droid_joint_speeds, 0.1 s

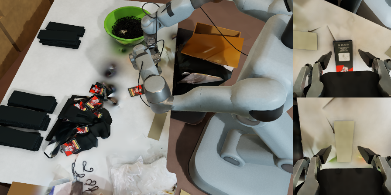R joints 22 76 -103 48 23 10 -55, 588 -152 42, 1 0 -100, 78 63 1, 82. L joints -7 -77 68 -58 -2 2 68, 494 -1 34, -13 -13 -98, -75 66 1, 82. Camera 151 695 1192, 24 -45 -86, -87 -49 1

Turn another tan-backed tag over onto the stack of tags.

[0.00, 0.00, 0.00, 0.00, 0.00, 0.00, 0.00, 0.18, -0.02, 0.28, -0.19, -0.33, -0.20, 0.19, -0.09, 0.18]
